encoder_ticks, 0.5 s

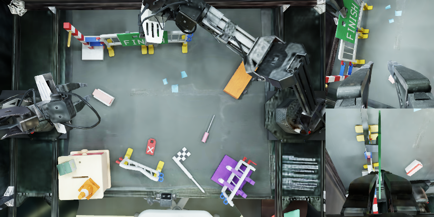R joints -32 44 -53 17 86 148, 257 75 171, -14 33 -93, -99 -4 13, 3. L joints -12 -47 43 36 62 -27, 67 224 253, 39 -59 -70, -92 -22 -33, 22. Camera 8 -8 853, 2 3 -100, 0 -100 -3
1683,2545,1444,2246,3027,3737,3,1907,1517,2539,2457,2752,1739,22

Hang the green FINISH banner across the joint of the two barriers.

1672,2529,1485,2251,2983,3725,0,1907,1517,2539,2457,2752,1739,22
